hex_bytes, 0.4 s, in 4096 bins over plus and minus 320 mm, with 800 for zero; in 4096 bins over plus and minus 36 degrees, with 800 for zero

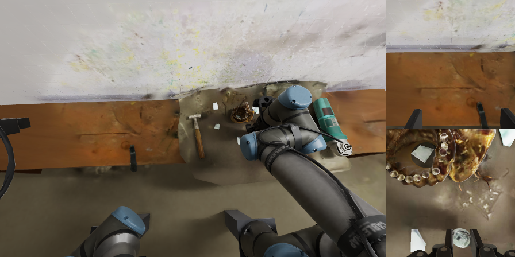R 296 690 221, 0 100 0, 99 0 10, 23. L -398 313 119, -2 87 50, 100 0 5, 87. Camera 736, 1 95 33, 100 -1 0

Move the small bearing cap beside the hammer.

6EA5C78007FE7FF40DFFF800800800800800800000
